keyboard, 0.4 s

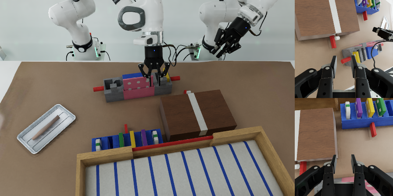R 34 680 598, 5 83 -56, -100 1 -7, 36. L 308 605 708, -59 72 -37, -79 -60 8, 30. Camera 860, 0 80 60, 100 0 0

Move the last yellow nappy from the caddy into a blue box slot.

R> d41 f9 w96 i7 q4 j1 x1
